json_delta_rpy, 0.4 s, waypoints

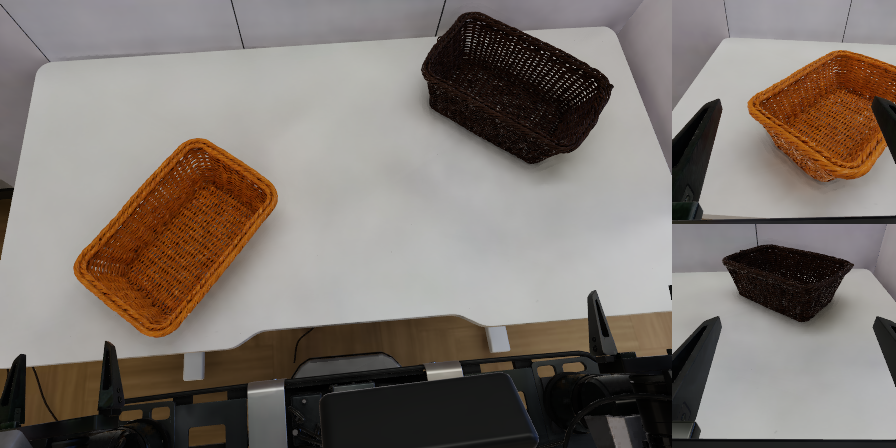R 119 -337 203, 100 -3 3, -2 -100 -2, 98. L 118 341 202, 100 5 -2, 5 -100 4, 98. Camera 49 34 740, 36 -4 -93, -10 -99 0

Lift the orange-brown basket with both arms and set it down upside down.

{"left": {"position": {"x": 6.1, "y": 0.2, "z": -6.7}, "rotation": {"roll": -3.7, "pitch": 4.9, "yaw": 0.3}, "grip": 0.94}}
